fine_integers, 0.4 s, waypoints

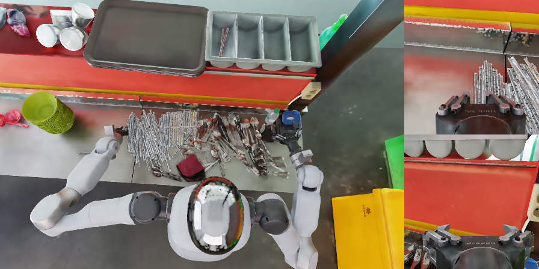R 425 -339 280, 93 26 -25, 28 -96 3, 102. L 429 503 58, 62 8 -78, 12 -99 0, 25. Camera 15 37 1315, 30 1 -95, 5 -100 1
42515,-33899,27984,-23423,-3576,-18276,10180,42915,50312,5760,-29219,-1833,-10289,2520

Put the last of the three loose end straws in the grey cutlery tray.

42515,-33899,27983,-23423,-3576,-18276,10180,42828,50984,5020,-29232,-1973,-10155,2476
